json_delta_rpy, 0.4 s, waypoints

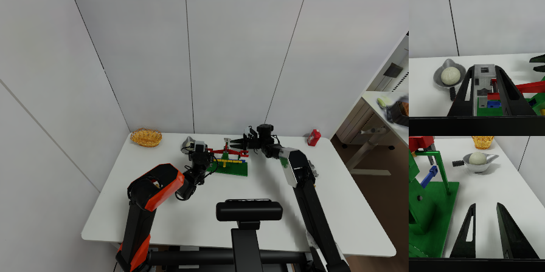R 518 -34 66, 8 98 -16, 100 -9 -1, 23. L 422 114 147, 99 -5 -9, -5 -100 0, 26. Camera -125 74 773, 70 4 -71, 5 -100 -1

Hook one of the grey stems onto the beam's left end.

{"right": {"position": {"x": 0.1, "y": 0.0, "z": 0.3}, "rotation": {"roll": 0.0, "pitch": -0.1, "yaw": 0.1}, "grip": 0.27}, "left": {"position": {"x": -0.4, "y": 1.5, "z": -3.6}, "rotation": {"roll": 0.2, "pitch": -1.0, "yaw": -0.8}, "grip": 0.00}}
